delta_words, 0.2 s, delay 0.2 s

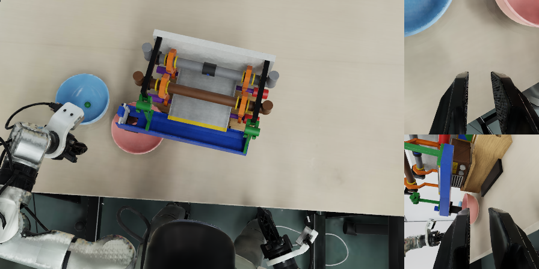R 127 838 48, -35 12 93, 24 97 -3, 17. L -279 855 200, 29 94 15, 84 -18 -51, 21. Camera 940, 0 97 26, 100 0 0

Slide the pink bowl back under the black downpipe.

R right 0 open 1 L left 2 down 1 near 2 ccw 1 close 1
